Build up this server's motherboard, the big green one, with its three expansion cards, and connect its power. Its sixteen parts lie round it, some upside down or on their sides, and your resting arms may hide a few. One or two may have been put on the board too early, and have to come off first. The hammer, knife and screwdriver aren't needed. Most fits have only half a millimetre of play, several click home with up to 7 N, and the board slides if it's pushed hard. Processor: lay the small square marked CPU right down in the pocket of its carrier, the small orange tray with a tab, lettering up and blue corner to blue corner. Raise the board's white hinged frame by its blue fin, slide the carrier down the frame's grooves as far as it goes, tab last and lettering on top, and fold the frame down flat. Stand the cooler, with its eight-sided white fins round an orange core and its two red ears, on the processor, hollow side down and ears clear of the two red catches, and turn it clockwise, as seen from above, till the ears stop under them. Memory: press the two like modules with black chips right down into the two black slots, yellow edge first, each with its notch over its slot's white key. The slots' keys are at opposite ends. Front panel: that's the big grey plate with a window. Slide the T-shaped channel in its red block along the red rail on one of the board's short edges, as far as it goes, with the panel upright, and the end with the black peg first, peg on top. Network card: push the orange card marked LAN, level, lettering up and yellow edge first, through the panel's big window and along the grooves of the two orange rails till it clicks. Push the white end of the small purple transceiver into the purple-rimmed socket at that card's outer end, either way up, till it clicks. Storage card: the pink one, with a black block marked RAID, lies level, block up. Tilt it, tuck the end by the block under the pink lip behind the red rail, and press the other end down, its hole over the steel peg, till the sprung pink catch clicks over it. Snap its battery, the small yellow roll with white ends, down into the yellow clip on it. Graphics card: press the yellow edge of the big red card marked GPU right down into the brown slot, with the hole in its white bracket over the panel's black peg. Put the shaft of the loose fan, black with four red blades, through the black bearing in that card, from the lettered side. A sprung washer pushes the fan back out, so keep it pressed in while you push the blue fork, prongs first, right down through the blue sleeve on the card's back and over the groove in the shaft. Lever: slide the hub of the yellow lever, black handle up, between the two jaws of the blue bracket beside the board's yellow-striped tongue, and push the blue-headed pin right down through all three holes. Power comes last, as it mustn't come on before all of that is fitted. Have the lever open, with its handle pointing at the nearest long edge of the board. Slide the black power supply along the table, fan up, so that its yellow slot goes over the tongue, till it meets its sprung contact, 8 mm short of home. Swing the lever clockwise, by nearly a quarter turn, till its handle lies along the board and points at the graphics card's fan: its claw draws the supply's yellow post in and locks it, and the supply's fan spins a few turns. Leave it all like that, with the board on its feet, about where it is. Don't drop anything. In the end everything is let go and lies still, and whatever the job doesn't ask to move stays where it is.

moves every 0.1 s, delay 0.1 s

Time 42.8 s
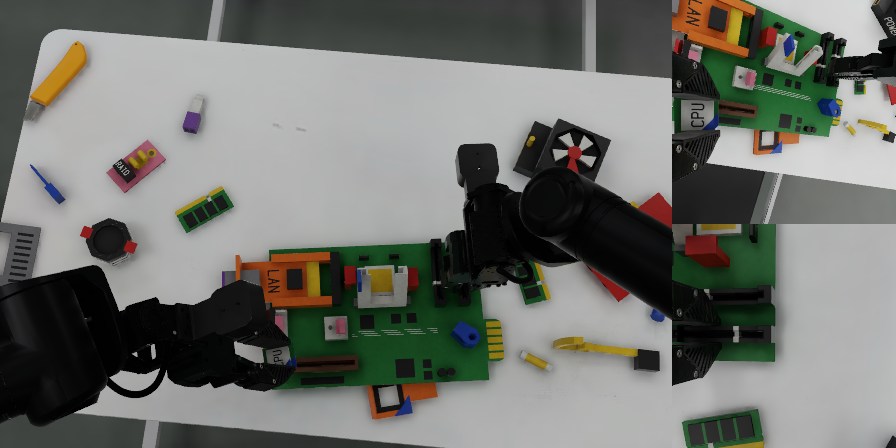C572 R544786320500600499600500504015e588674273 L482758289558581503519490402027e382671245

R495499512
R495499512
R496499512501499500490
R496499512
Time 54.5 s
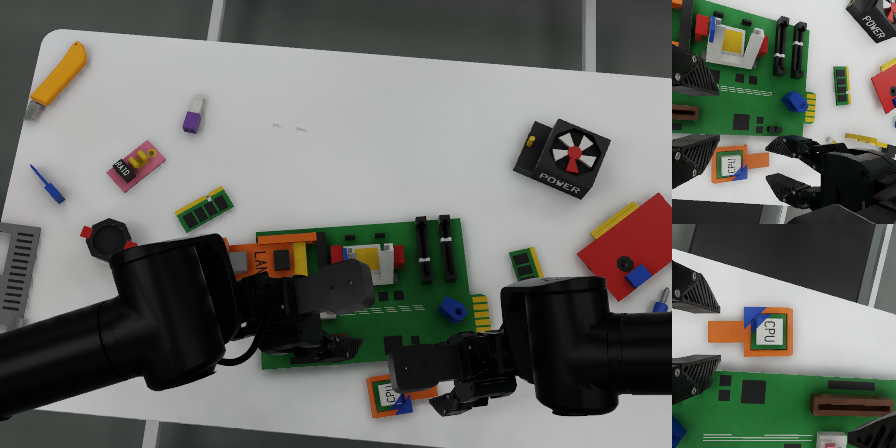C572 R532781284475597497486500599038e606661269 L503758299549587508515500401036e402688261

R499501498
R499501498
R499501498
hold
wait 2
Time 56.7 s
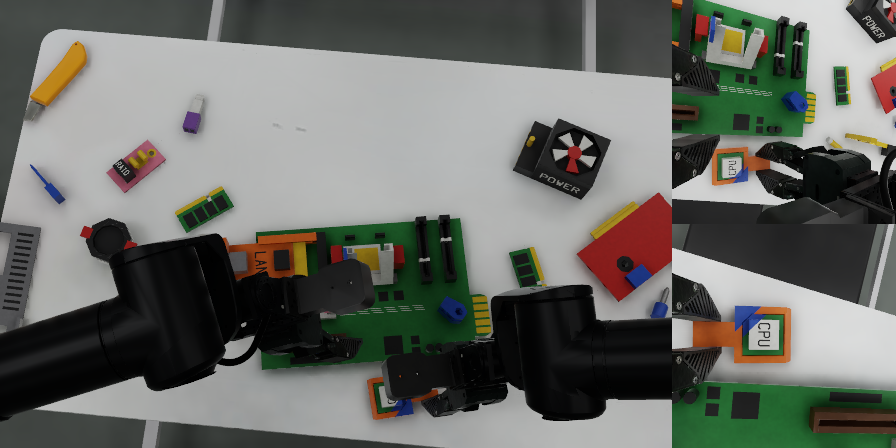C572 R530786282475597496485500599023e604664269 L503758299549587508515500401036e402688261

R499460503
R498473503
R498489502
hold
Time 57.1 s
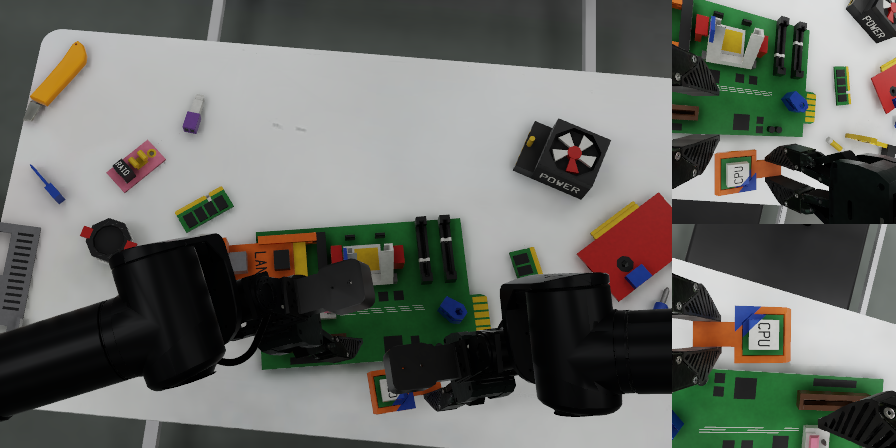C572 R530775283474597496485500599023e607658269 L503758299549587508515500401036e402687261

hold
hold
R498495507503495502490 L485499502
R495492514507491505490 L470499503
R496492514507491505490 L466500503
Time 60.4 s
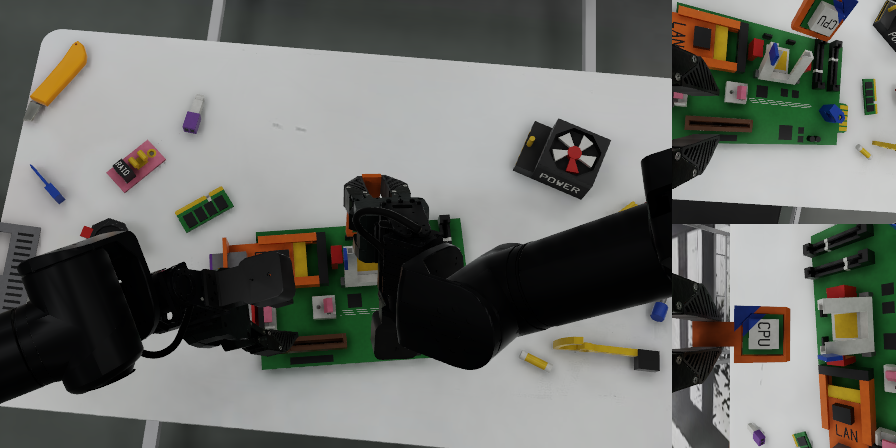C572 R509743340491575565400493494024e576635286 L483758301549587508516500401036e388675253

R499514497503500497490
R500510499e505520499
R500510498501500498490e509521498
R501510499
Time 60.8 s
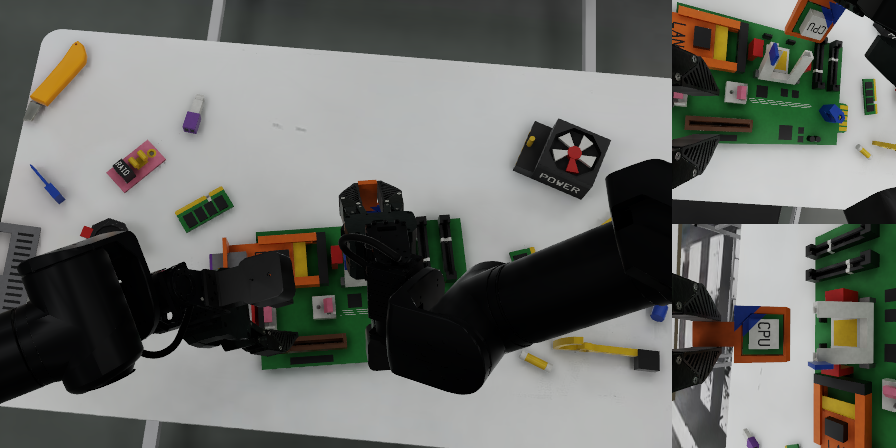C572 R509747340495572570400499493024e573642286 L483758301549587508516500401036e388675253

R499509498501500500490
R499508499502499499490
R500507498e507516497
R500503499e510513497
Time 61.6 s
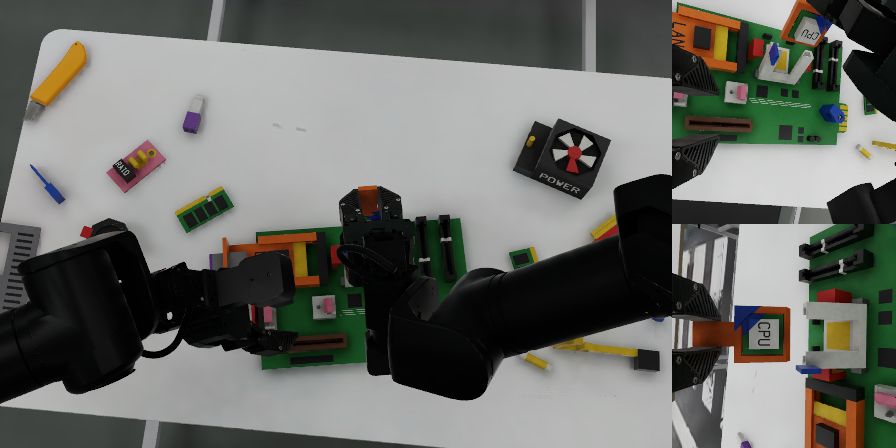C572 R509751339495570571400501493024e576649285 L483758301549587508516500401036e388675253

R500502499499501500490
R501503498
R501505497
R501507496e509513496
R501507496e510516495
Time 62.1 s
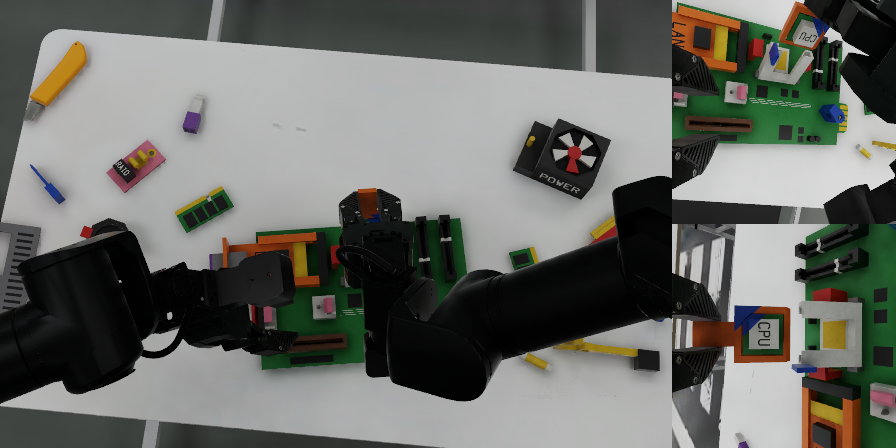C572 R509752339496571571400501493024e576650285 L483758301549587508516500401036e388675253

R501507496
R499504498
R500505498
R500506497e506511496
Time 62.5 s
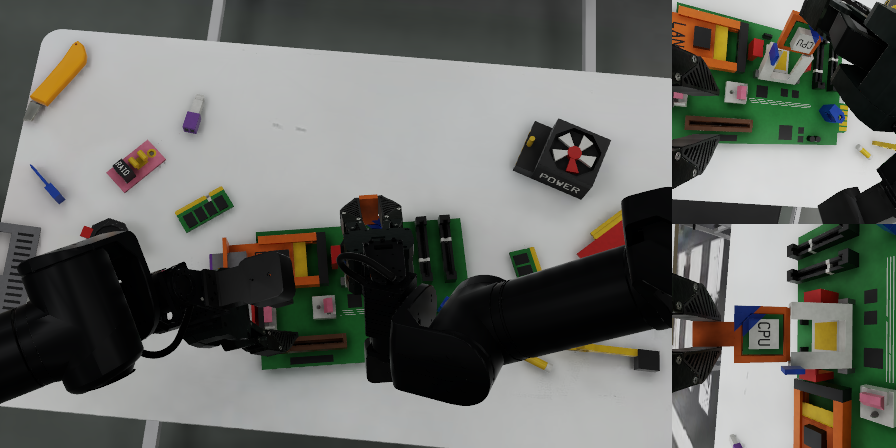C572 R509754338496571570400501493024e578655284 L483758301549587508516500401036e388675253

R500505496e508512495
R501506496
R500506497
R500507496
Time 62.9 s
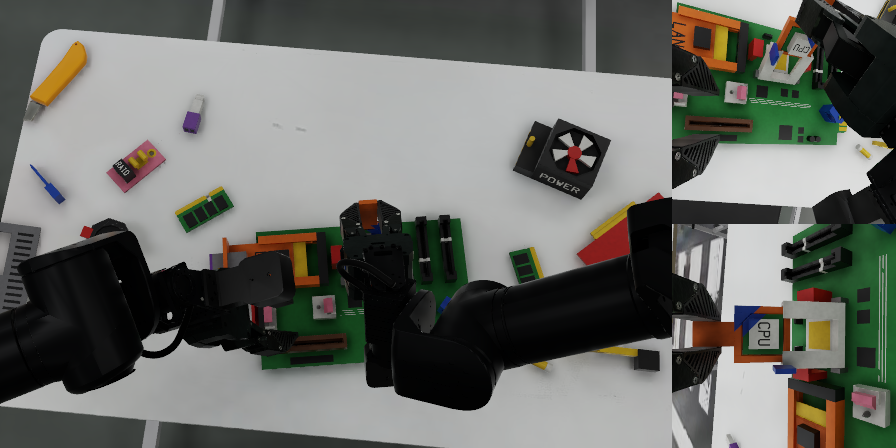C572 R509756336496571570400501493024e580658282 L483758301549587508516500401036e388675253

R500506497
R500506496e506510495
R500506496e507512494
R501508495
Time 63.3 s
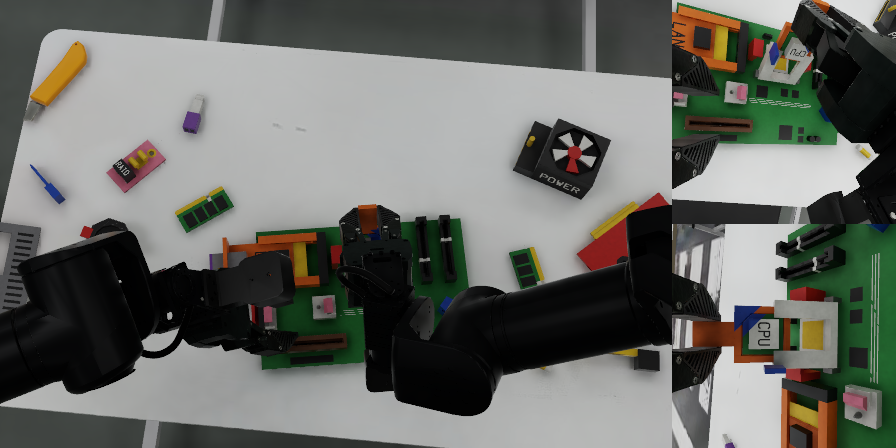C572 R509758335496571571400501493024e580661281 L483758301549587508516500401036e388675253

R501506496
R501506496
R500507496
R500508495
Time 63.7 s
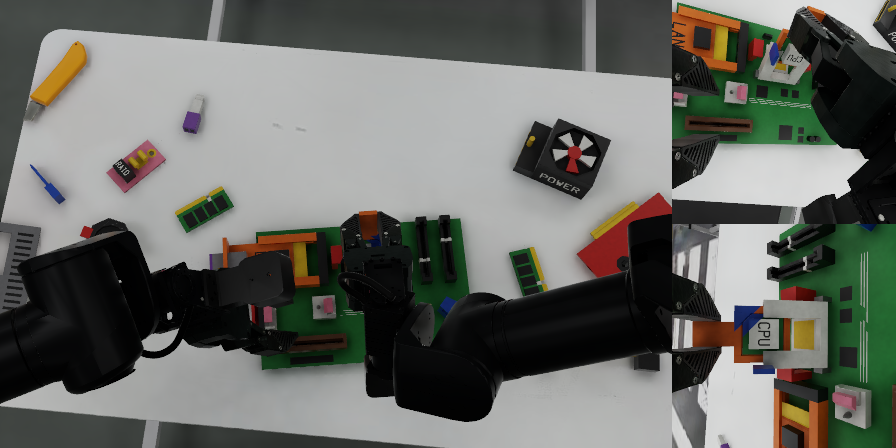C572 R509760334496571570400501493024e581664280 L483758301549587508516500401036e388675253

R500506496e505510495
R500506496e506511494
R501507495
R501507496
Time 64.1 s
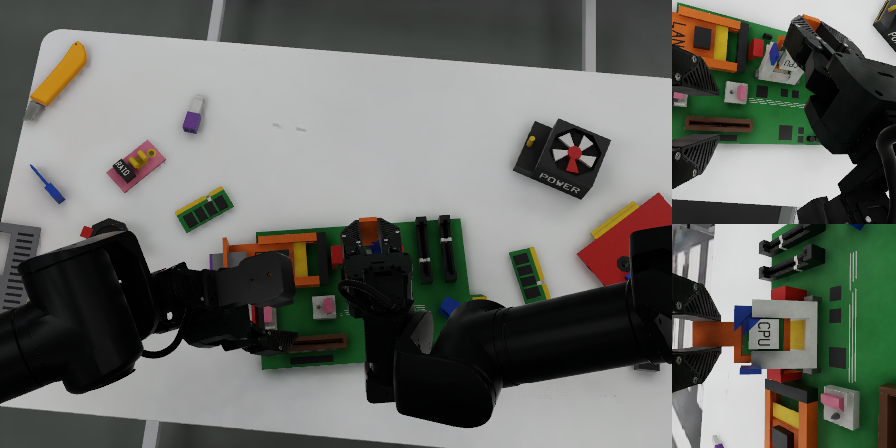C572 R509763332496571570400501493024e582667279 L483758301549587508516500401036e388675253

R500506497
R500506496
R500507496
R500505497e504508495
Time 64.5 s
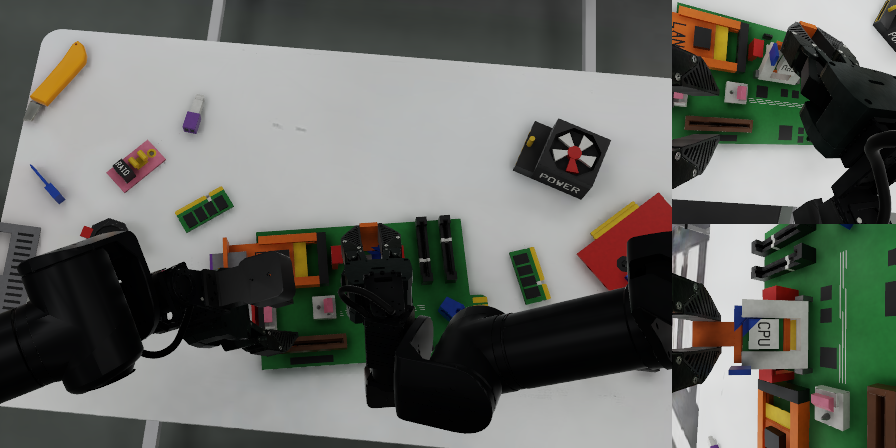C572 R510765331496571570400501494024e582669278 L483758301549587508516500401036e388675253

R500505497e505508494
R501505496
R500504497
R500502499
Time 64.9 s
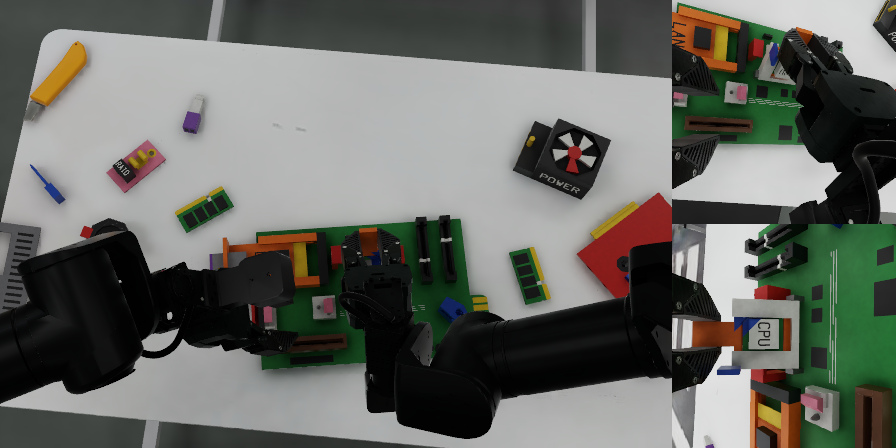C572 R510766330496571570400501493024e582672276 L483758301549587508516500401036e388675253

R500502499
R500500500
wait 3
R500501499500500500514
R500501499500500500509
R500500500500500500506
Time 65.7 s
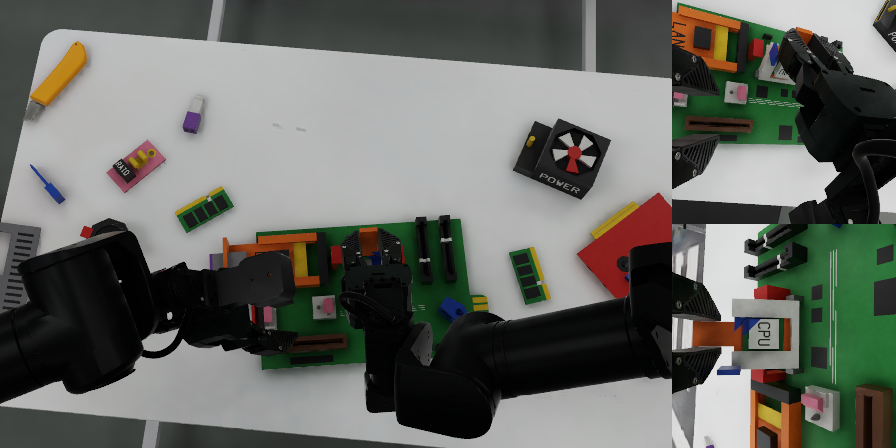C572 R510766330496571570400501494028e582672276 L483758301549587508516500401036e388675253

hold
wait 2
R500498497
R500497495
R500496493
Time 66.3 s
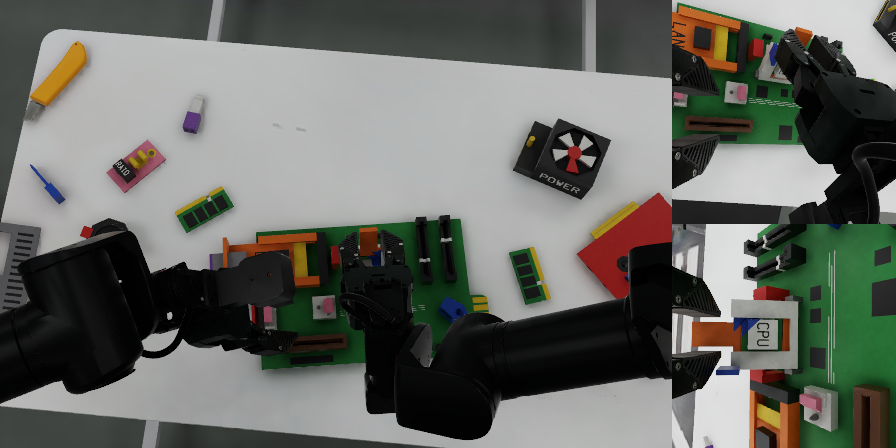C572 R510766329496571570400501494031e583672276 L483758301549587508516500401036e388675253

R501495494
R500496495
R501500497500500500477
R503503498500500500477e506507494
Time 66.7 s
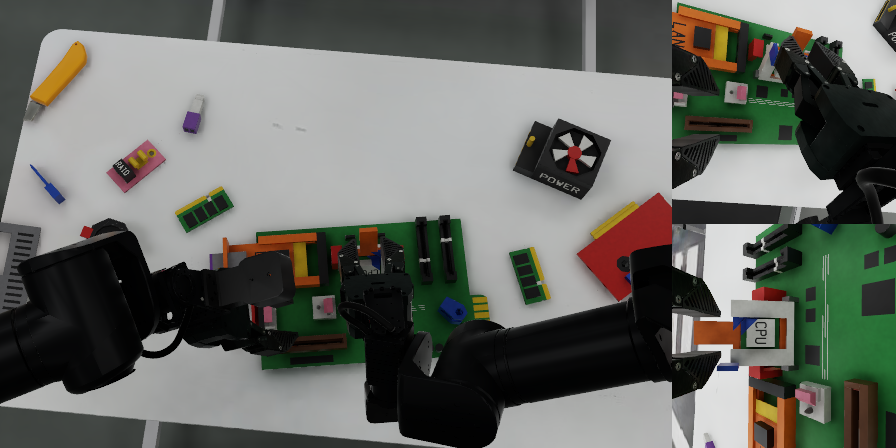C572 R510765327496571570400501493029e583672276 L483758301549587508516500401036e388675253

R503503498500500500482e506508494
R502503498500501500494
hold
R500501503
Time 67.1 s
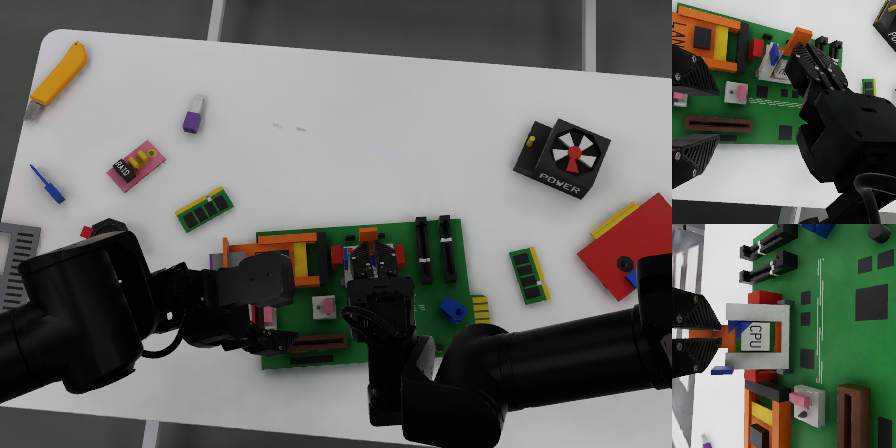C572 R510766326496571570400501493007e585674275 L483758301549587508516500401036e388675253

R499502506
R499503506
R498503506499500501500
R498503506498500500500
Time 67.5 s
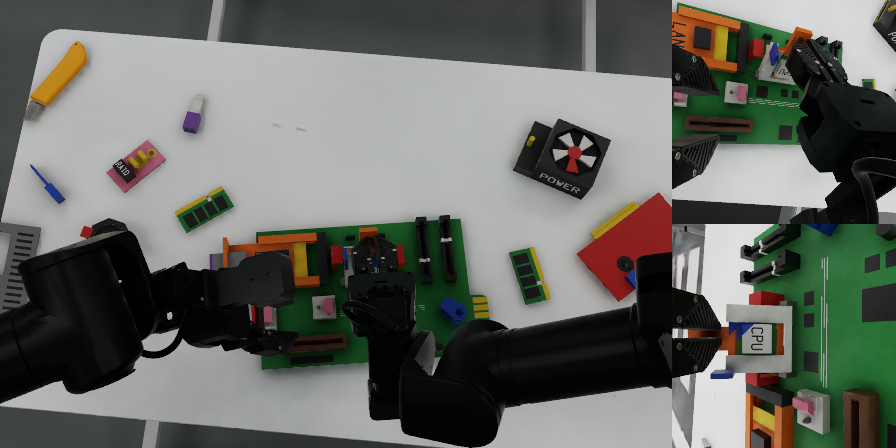C572 R511767328496571570400501494007e584674275 L483758301549587508516500401036e388675253

R498501506498500500500
R498500507
R499500509499499500500
R499500508498500500500
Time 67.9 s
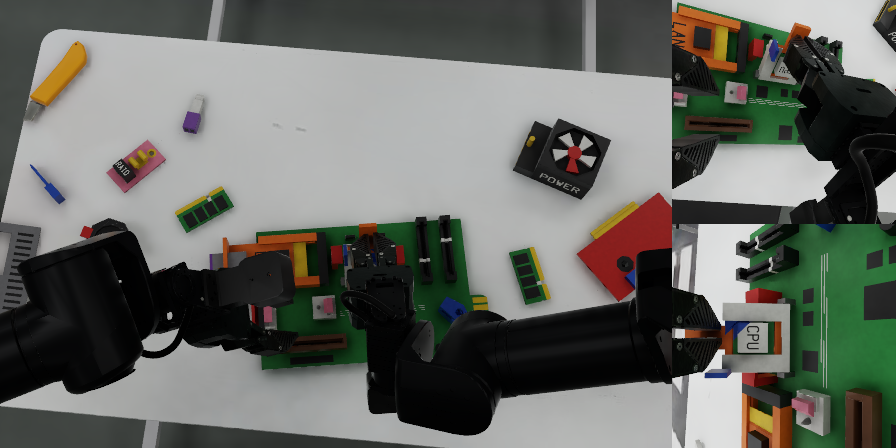C572 R510769330496573568400501494007e584674275 L483758301549587508516500401036e388675253

R498499509e501503498
R497500509499500501500e501504498
R500502506
R501503507498500500500
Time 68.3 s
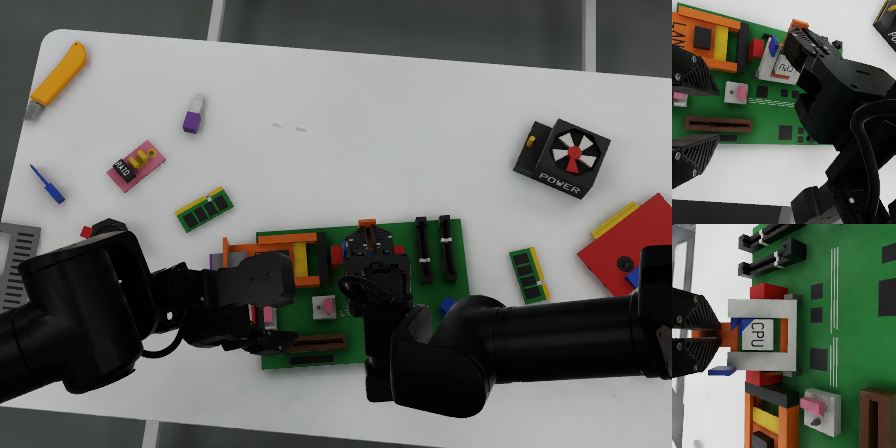C572 R510769333496574567400501493007e583674275 L483758301549587508516500401036e388675253

R500504507
R499501508499500500500
R498501507498500500500
R499502508
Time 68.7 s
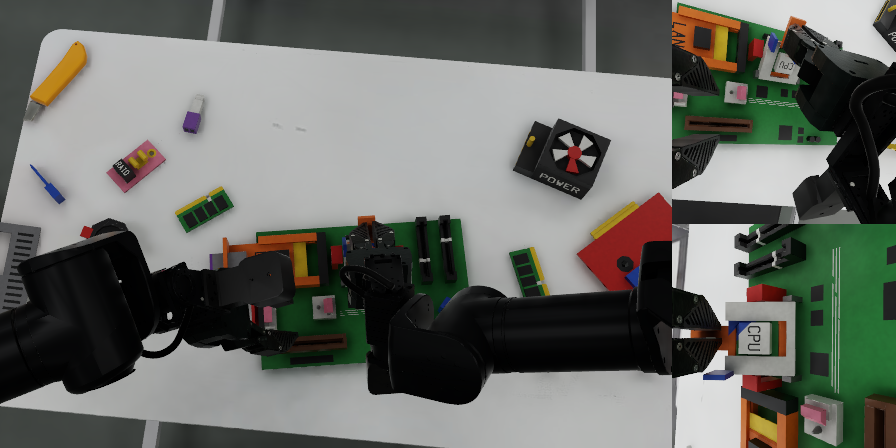C572 R510771335496577564400501493007e582674275 L483758301549587508516500401036e388675253

R499501508499500500500
R499502507498500500500
R498502508498500500500e499504498
R498501507e499505497
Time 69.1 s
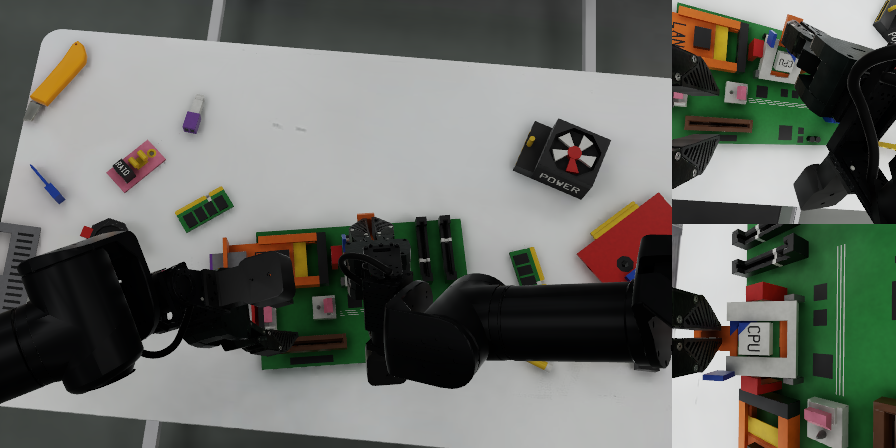C572 R510772337497578562400501493007e581673276 L483758301549587508516500401036e388675253

R499504504498501501500
R500507502497500500500
R499505503
R498505503498500500500
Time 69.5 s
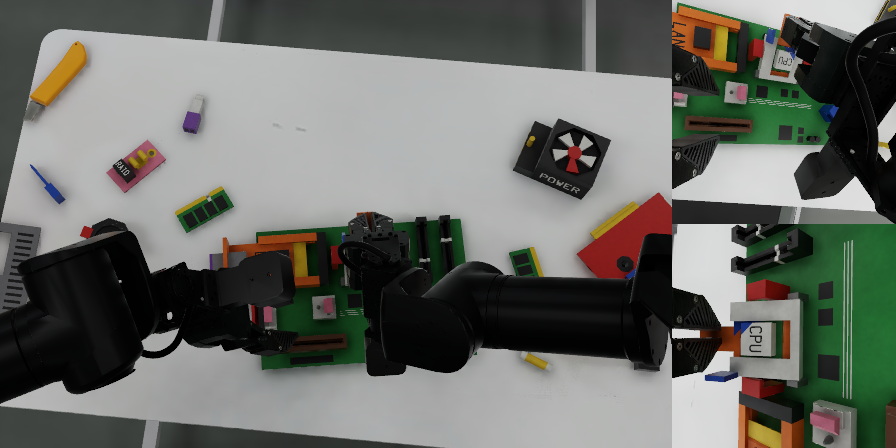C572 R510774339497580560400501494007e580674276 L483758301549587508516500401036e388675253

R499506503497500501500
R499505502
R499506502498500500500
R498507501497500500500
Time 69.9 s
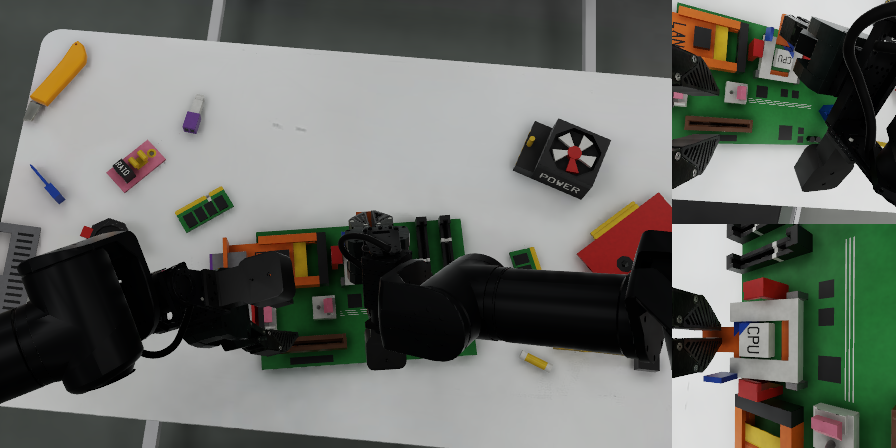C572 R510776340497582557400501494007e579675276 L483758301549587508516500401036e388675253

R498506502e497507496
R499506501498500500500e498508496
R499508499497500500500
R500506501497500500500
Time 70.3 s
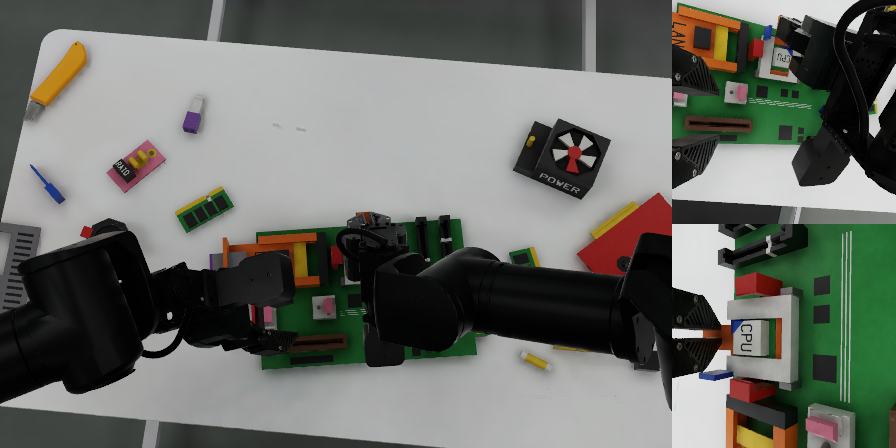C572 R510779340497584555400501493007e577676275 L483758301549587508516500401036e388675253

R499506500
R499506500498500500500
R499507499
R499506499498500500500e498507496
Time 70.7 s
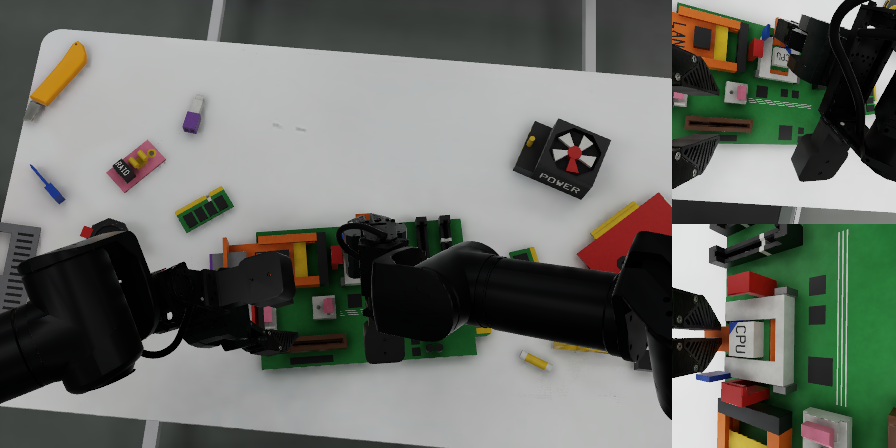C572 R510781340497585552400501493007e576677275 L483758301549587508516500401036e388675253

R499504498e500506496
R499502498
R500502498
R501502498
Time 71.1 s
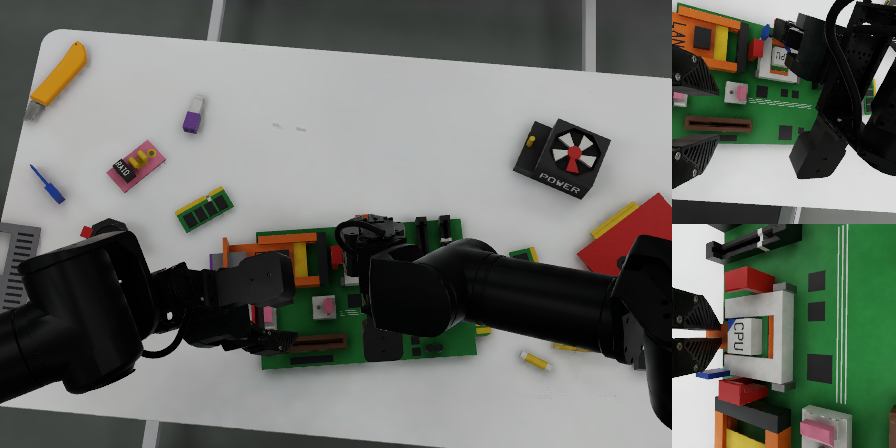C572 R509782341497586551400501493006e576678275 L483758301549587508516500401036e388675253

R501502498
R500502498
R500502498
R500501498
R500494499
R500487499
R500473495
R499462492
R497473495
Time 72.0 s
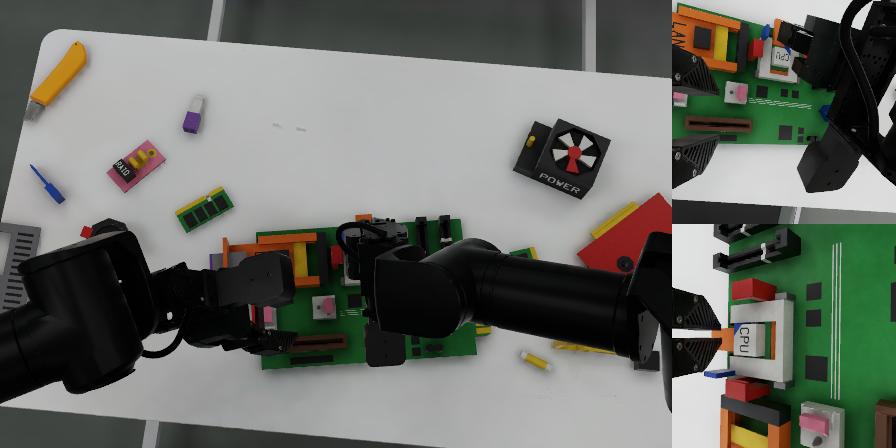C572 R510776337498587550400502493006e579676275 L483758301549587508516500401036e388675253

R497488501
R500496503
R500497503
R500497503
R500497503
R500498502
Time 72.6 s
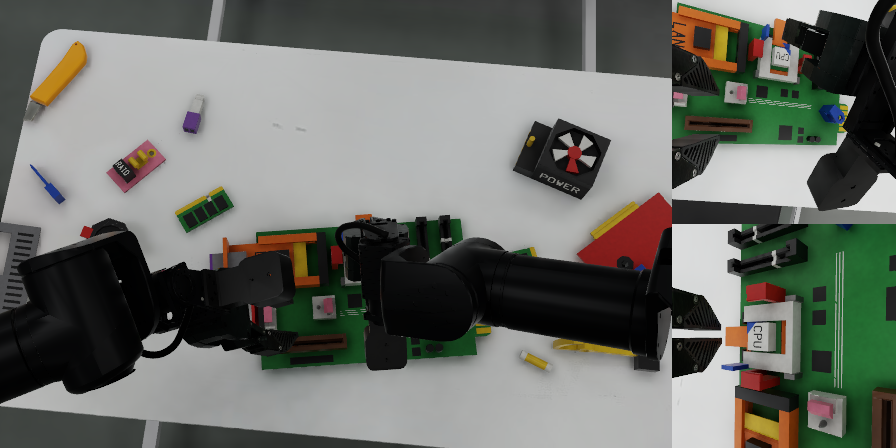C572 R510772336497586550400501493006e582674275 L483758301549587508516500401036e388675253

R500499502
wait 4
L488502506502506504500
L477505511504512508500
L470506515505514510540
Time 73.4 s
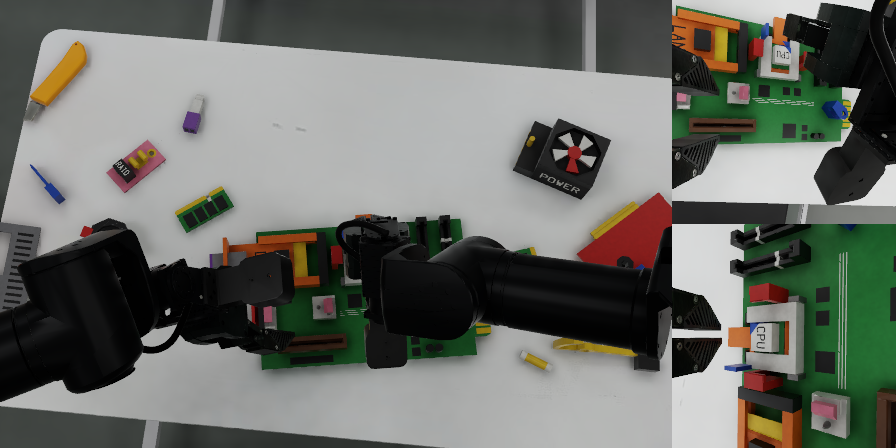C572 R510772337497586551400501493006e582674276 L481758302546588506509503400036e387674254

L470507514504514509540
L470507514505514509530
L468507514505513510512
L469506513504513510500
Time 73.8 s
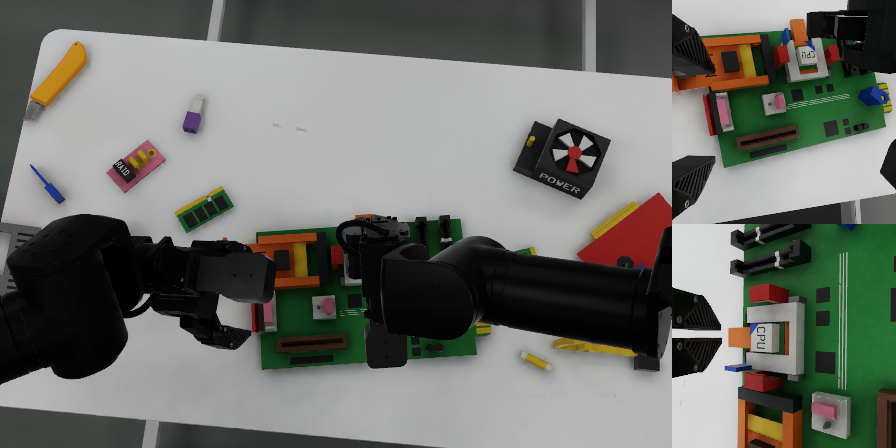C572 R510772337498586551400501493006e582674276 L469761307536593504487510401074e386669255

L469506514504514510500
L469507515505514509500
L469507515505514509500
L468507514504513510500
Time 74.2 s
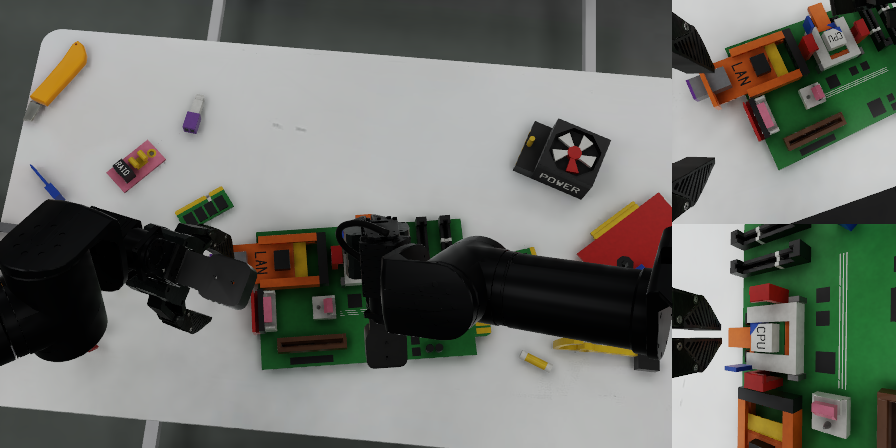C572 R510772337497586551400501493006e582674276 L458763313524597505465513407075e385667256

L469506514504513510500
L468506514505514509500
L468506514505513509500
L467506514504513510500
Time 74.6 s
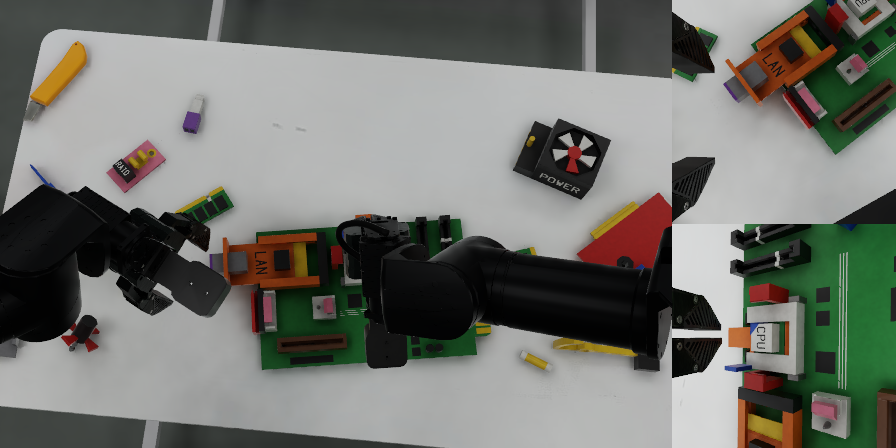C572 R510772337497586551400501493006e582674276 L446765318512599508444514418075e385665257

L469505514504514510500
L469505515504514510500
L469506514504513509500
L469506514505513509500e499501498
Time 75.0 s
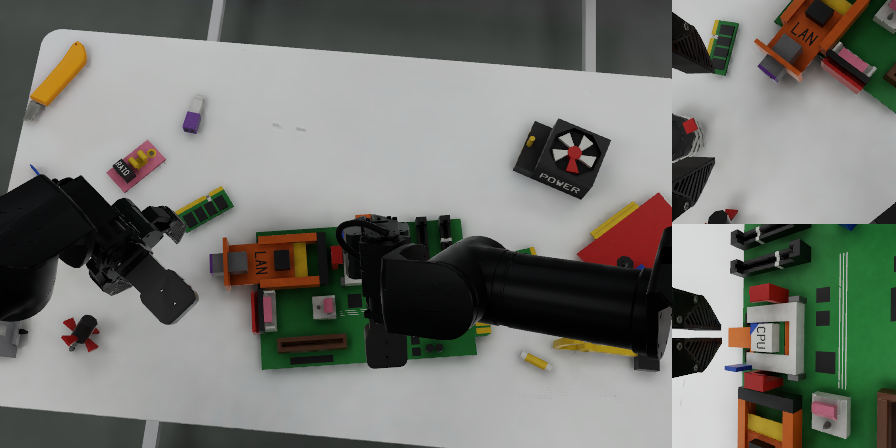C572 R510772337497586551400501493006e582674276 L435767324501599513427509433075e385664257

L469505514505514509500
L470506513504512509500
L473505512504510508500
L480504509503508506500
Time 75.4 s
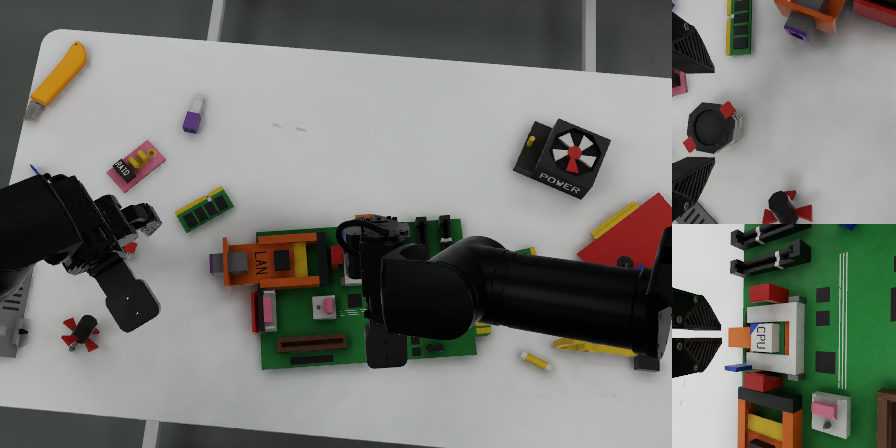C572 R510772337497586551400501493006e582674276 L423769329492598520414503449075e385664257

L488508506501505503500
L492511505
L495511503500501501500
L495509502
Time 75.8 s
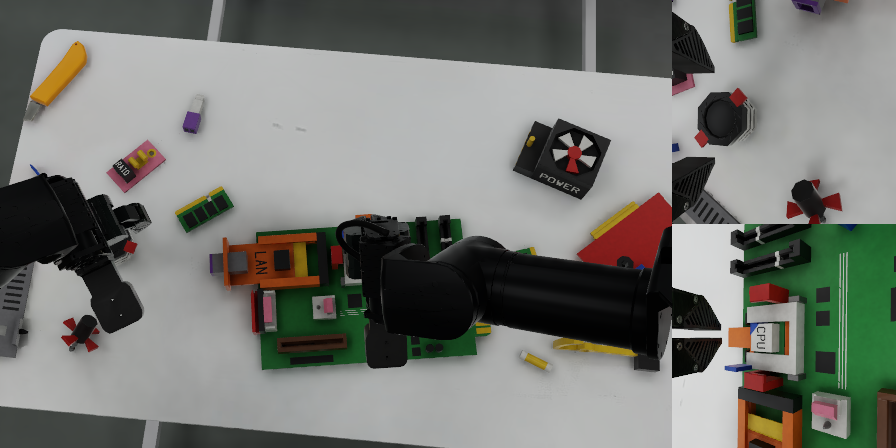C572 R510772337497586551400501493006e582674276 L419772332489597523411501454075e385664258

L496509501
L496509502500501501500
L496508501
L496508501
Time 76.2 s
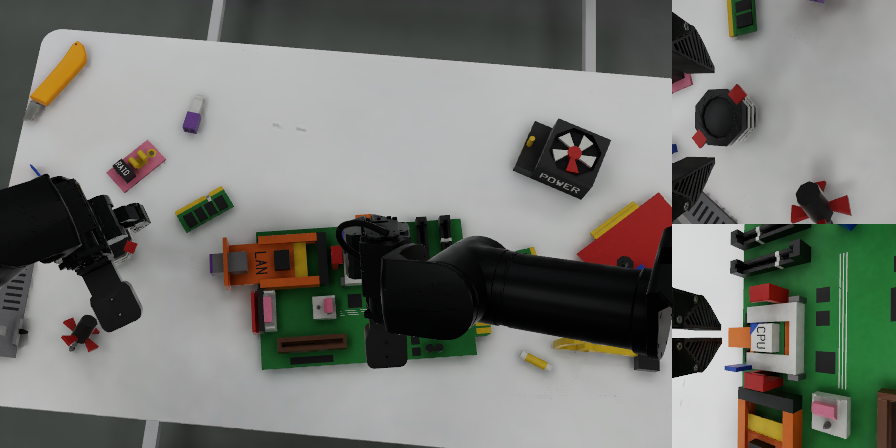C572 R510772337497586551400501493006e582674276 L418775333489597524410501456075e386666259

L496506501
L498503500
L498502499
L499501499
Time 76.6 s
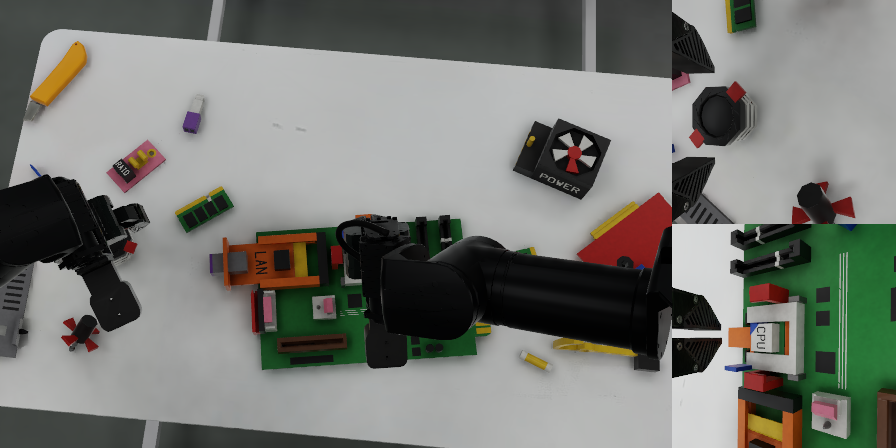C572 R510772337497586551400501493006e582674276 L418777334489597523410500456075e387667260

L499501499
L499501499
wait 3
L498512501
L498523503
L498521501
L498513501
L498505501
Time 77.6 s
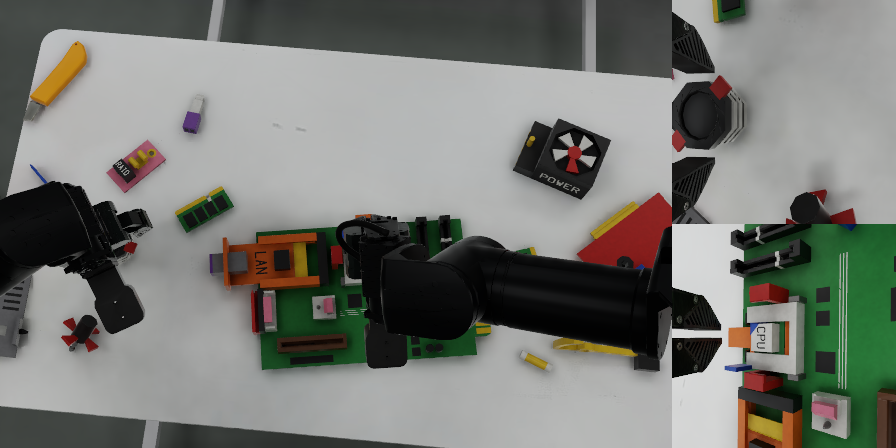C572 R510772337497586551400501493006e582674276 L417784334489597523410500456075e390670261

L500502500
L500500500500500501472
L500500501500500501472
L501500500500501500479
